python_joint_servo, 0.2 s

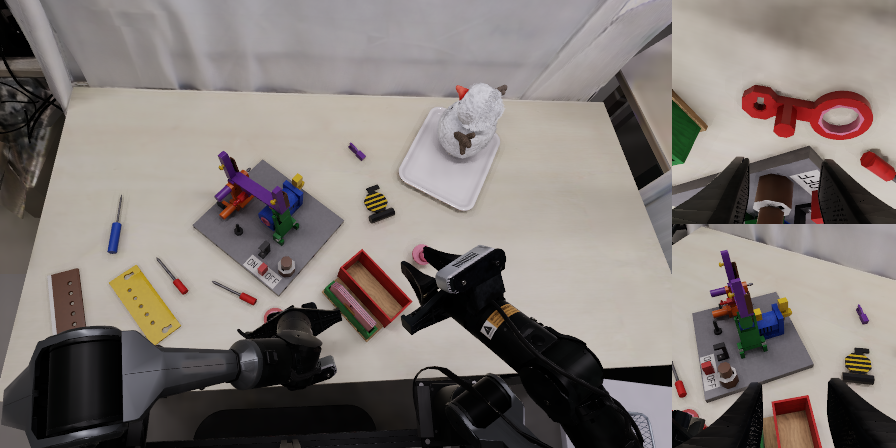R joints 31 35 -38 2 41 -2, 188 -183 308, 72 45 -53, 53 -85 0, 34. L joints -81 106 -58 37 48 59, 162 -8 72, 46 1 -89, -24 97 -11, 36. Camera -3 0 859, 41 -11 -91, -2 -99 11
right.servo_j([0.549, 0.611, -0.669, 0.036, 0.708, -0.033])
right.gripper.move(0.034)
left.servo_j([-1.407, 1.856, -1.016, 0.647, 0.845, 1.029])
left.gripper.move(0.036)

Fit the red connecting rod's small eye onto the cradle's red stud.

left.servo_j([-1.445, 1.896, -1.048, 0.660, 0.897, 1.059])
left.gripper.move(0.037)
